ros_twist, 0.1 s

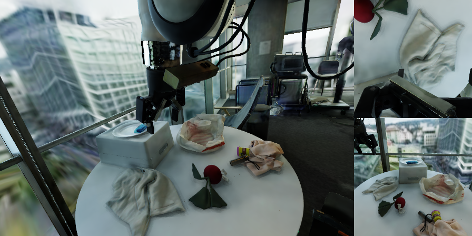R 510 250 328, 23 4 -97, -22 97 -2, 89. Camera 158 417 489, 80 -49 -34, -56 -82 -12

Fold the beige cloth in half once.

twist: {linear: {x: 0.123, y: 0.205, z: -0.259}, angular: {x: 0.00, y: 0.00, z: 0.00}}
gripper: {position: 0.089}
